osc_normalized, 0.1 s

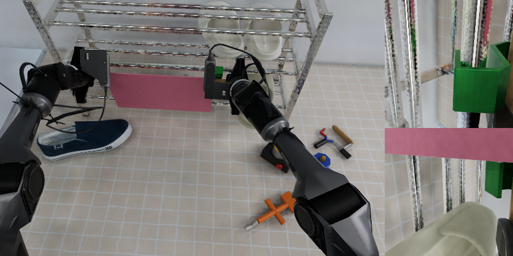R 596 -52 172, 81 11 -58, 58 1 81, 9. L 593 346 173, 74 1 -67, -67 -1 -74, 10. Camera 10 11 764, 58 5 -81, 8 -100 0

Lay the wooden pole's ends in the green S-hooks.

[0.005, 0.001, -0.017, 0.000, 0.000, 0.000, 1.00, 0.007, 0.001, -0.017, 0.000, 0.000, 0.000, 1.00]
